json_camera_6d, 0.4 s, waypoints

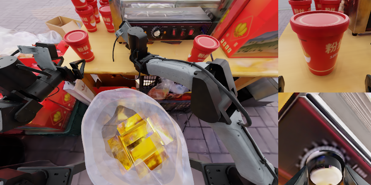R -11 -312 490, 1 -87 50, 69 -35 -63, 43. L -283 -134 386, 17 -76 62, 99 15 -8, 98. Camera 344, 1 -49 -87
{"right": {"position": [-0.011, -0.312, 0.490], "rotation": [-0.719, -0.352, -0.599, 0.695, -0.352, -0.627], "gripper": 0.043}, "left": {"position": [-0.283, -0.134, 0.386], "rotation": [0.028, -0.627, -0.778, 0.986, 0.148, -0.083], "gripper": 0.098}}

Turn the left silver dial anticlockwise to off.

{"right": {"position": [-0.014, -0.313, 0.491], "rotation": [-0.998, -0.020, -0.057, 0.059, -0.496, -0.866], "gripper": 0.041}, "left": {"position": [-0.283, -0.134, 0.385], "rotation": [0.028, -0.626, -0.780, 0.985, 0.148, -0.083], "gripper": 0.098}}
